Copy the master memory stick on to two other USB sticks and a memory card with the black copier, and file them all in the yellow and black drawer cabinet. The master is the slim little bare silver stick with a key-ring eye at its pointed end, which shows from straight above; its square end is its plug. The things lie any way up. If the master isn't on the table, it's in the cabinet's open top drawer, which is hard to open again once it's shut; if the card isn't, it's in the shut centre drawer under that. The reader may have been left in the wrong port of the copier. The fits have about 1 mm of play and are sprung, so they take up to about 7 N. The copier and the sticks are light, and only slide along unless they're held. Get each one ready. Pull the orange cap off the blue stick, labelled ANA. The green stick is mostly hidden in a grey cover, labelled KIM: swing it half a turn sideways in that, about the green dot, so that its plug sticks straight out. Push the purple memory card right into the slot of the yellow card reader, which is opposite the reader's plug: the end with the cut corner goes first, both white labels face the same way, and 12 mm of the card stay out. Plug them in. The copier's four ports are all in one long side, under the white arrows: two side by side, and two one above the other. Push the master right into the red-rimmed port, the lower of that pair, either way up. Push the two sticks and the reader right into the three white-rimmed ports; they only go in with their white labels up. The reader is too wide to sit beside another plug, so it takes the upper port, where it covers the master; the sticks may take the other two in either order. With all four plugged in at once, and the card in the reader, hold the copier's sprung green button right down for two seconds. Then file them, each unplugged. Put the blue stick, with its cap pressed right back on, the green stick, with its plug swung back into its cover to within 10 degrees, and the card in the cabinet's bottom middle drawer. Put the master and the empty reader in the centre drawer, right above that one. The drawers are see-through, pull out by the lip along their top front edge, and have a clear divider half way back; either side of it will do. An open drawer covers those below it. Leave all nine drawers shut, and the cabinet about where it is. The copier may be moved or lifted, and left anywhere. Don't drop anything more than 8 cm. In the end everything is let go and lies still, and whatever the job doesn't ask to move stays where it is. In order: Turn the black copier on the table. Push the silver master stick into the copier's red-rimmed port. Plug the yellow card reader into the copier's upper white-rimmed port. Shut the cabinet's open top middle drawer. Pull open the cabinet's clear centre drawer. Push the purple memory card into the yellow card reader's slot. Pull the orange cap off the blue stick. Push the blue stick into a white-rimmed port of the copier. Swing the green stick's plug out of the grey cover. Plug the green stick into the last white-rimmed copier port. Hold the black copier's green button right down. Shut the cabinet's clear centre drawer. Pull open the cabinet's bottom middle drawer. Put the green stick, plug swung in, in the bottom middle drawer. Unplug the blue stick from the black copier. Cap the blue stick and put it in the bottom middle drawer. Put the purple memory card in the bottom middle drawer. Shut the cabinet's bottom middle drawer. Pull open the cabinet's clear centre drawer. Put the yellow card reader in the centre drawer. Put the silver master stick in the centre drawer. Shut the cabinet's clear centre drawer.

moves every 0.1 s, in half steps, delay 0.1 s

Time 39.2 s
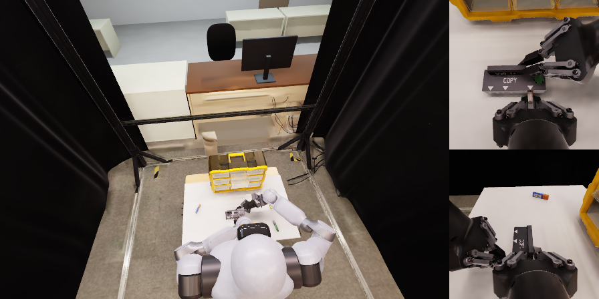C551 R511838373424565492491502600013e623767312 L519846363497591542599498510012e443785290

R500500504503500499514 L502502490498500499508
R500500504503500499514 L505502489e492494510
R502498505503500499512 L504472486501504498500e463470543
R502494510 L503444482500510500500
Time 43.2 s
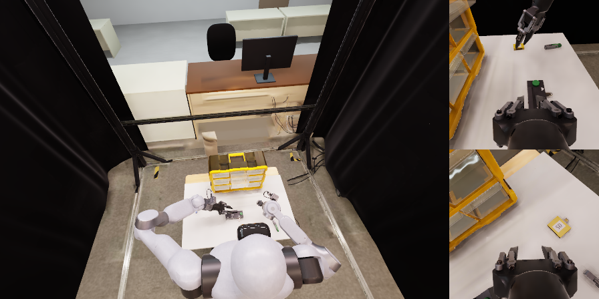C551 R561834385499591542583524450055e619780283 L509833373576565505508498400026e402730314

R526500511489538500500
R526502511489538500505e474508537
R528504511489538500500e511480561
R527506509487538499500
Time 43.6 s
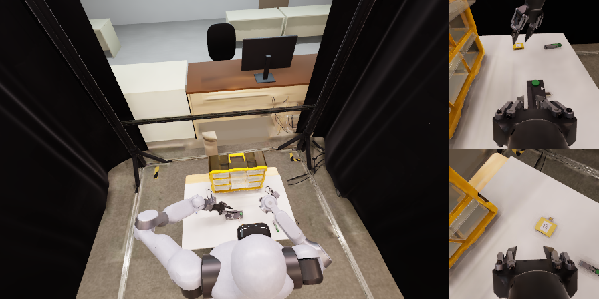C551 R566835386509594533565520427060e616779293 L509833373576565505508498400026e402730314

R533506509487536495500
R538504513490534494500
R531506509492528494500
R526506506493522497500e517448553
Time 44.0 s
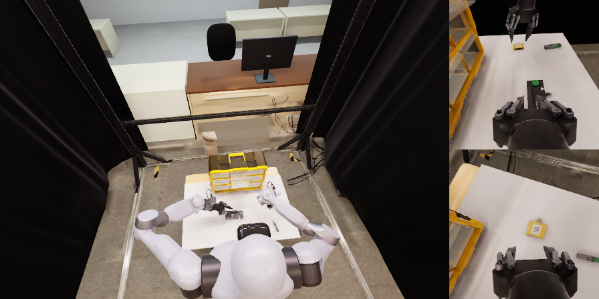C551 R571836387517596523547513413060e626766309 L509833373576565505508498400026e402730314

R519508506494518498500
R517508507494516498500
R512510503494516498500e501476529
R516508504494516498500
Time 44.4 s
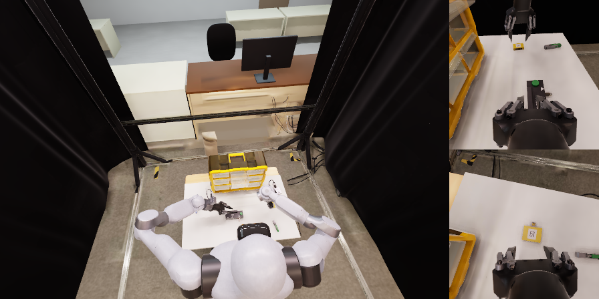C551 R574838388520597516535509407060e627760316 L509833373576565505508498400026e402730314

R517508505496514498500
R510504502498508499500
Re501490509
hold
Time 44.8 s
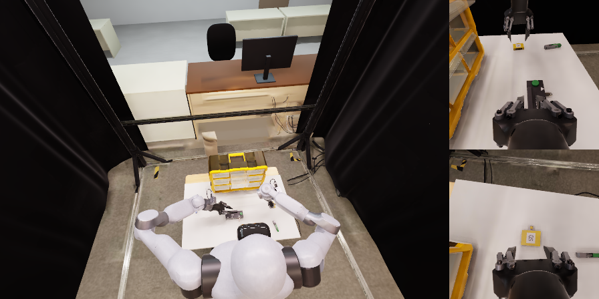C551 R576839388522597513528506404060e627758319 L509833373576565505508498400026e402730314

hold
hold
hold
R506504502497508501500
R510508502496514500500
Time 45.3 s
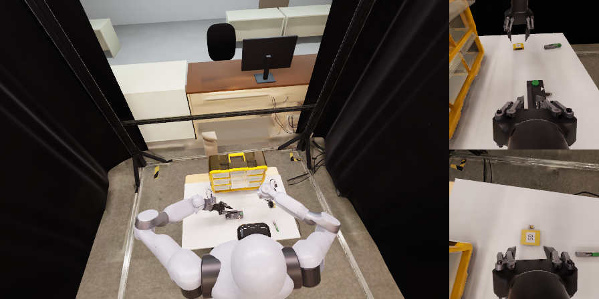C551 R577839388522597512527506404060e627757320 L509833373576565505508498400026e402730314

R512508503494516500500
R512508503494516498500e496480524
R514508504494516498500
R507506503498508499500
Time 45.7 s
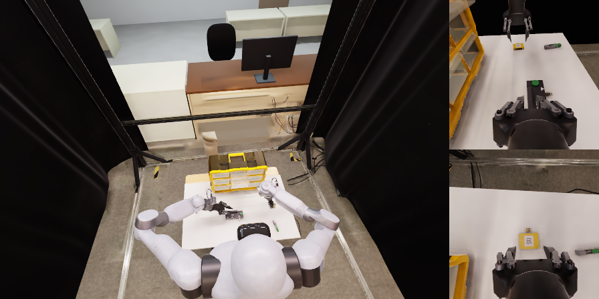C551 R579840388524597506516502401060e627755323 L509833373576565505508498400026e402730314

hold
hold
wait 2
R499512497498496499500
R501522498498492499500
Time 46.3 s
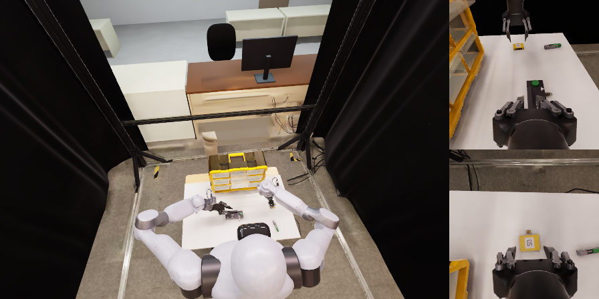C551 R580841389524597505514502401060e626754323 L509833373576565505508498400026e402730314

R502526496498492499500
R502520496500494500500
R501516498e504490506
R503516499e505486509
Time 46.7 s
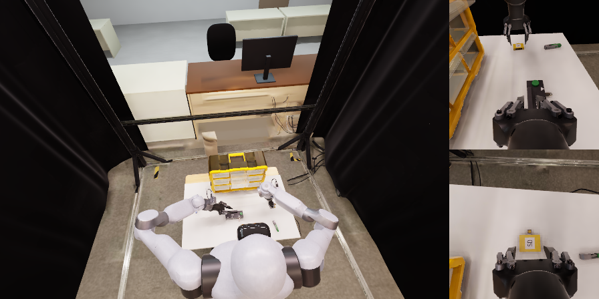C551 R580845389524597506519502402060e626755323 L509833373576565505508498400026e402730314

R511512505
R507508503
R504506502500500500494
R503508499498500499494
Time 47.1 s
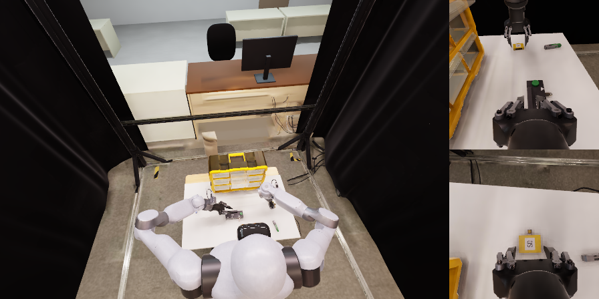C551 R580847389524597507519502402059e626753324 L509833373576565505508498400026e402730314

R503506499498500499477e501492507
R500504500500500500480e502492505
R502498505500500500487
R501498503500500500489
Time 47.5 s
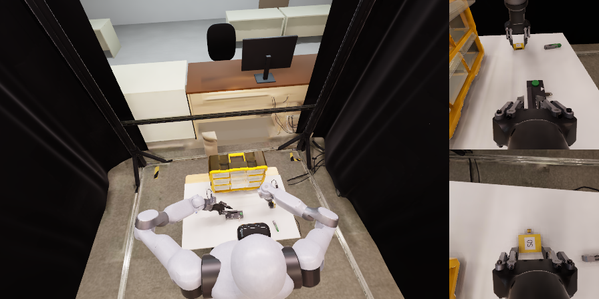C551 R580848389524597506519501402048e626753324 L509833373576565505508498400026e402730314

R501498503500500500489
R501498503500500500489
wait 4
R492466494500494500490
R483432489500488500490
R462428482504474502490
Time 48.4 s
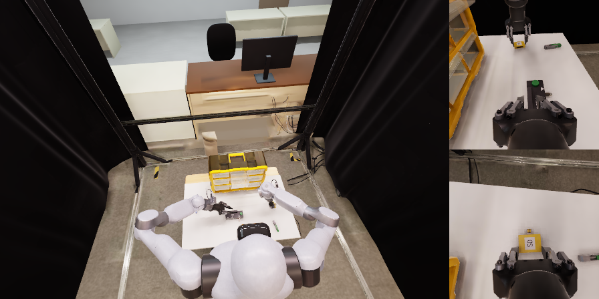C551 R580844388524597505521500402048e627751325 L509833373576565505508498400026e402730314

R445442471502462501490
R439464459500458500490
R439476464502458501490e504474517
R441488460500460500490e501472518
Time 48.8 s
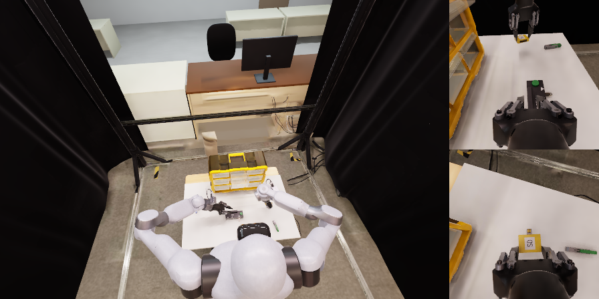C551 R570834382521597512545501410048e629747326 L509833373576565505508498400026e402730314

R443490461500458500490
R439494459500458500490
R439496459500460500490
R436498461499460502490e487482525
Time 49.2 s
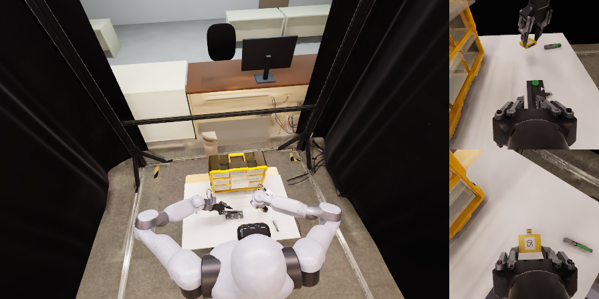C551 R557832373517597518571501429048e628743330 L509833373576565505508498400026e402730314

R440500462501460503490e486476529
R443498461502458501490
R441500458500458500490
R439500459500458500490
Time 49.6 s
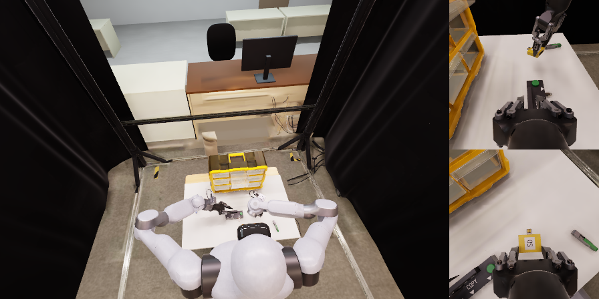C551 R547833367511597521586501449048e625741334 L509833373576565505508498400026e402730314

R439500459500460500490e472484532
R440504458500460500490e468480535
R443506461500458500490
R444514462500460500490
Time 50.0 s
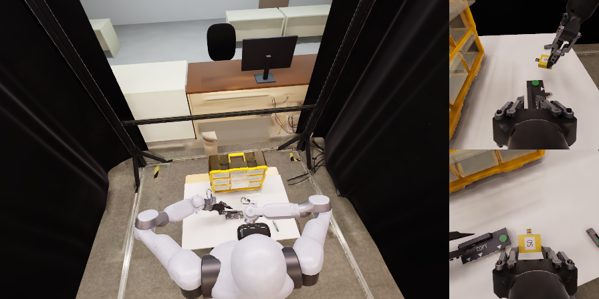C551 R535833359505597524597501476048e620740339 L509833373576565505508498400026e402730314

R449516466500466500490
R464514472500476500490e473490523
R474516478499482502490e476486520
R480518485500486500490
